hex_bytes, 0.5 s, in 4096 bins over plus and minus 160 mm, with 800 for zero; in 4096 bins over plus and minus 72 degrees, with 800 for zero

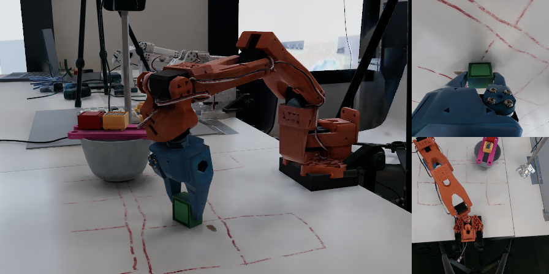R -22 212 498, 14 97 19, -67 -5 74, 30. Camera 233, 0 25 97, 100 0 0

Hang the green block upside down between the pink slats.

7CC82170480E8BD820FFF
